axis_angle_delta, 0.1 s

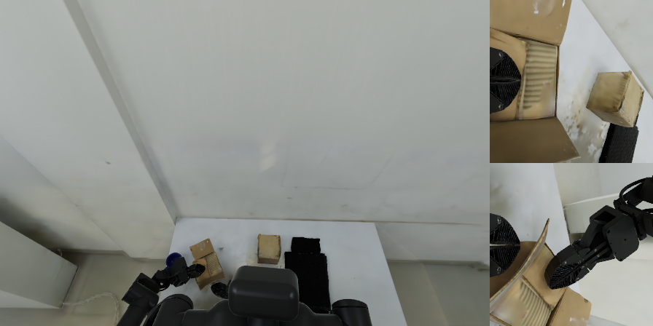R 214 189 131, 30 81 -50, 94 -34 0, 0. L 300 260 117, 39 -66 -64, -87 -50 -1, 0. Camera -54 39 1388, 63 2 -78, 3 -100 0

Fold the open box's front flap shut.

right position: 2.7 1.1 2.1; rotation: 0.64 -0.50 -0.59 0.5
left position: -0.1 0.8 0.7; rotation: 0.33 0.93 0.13 0.4
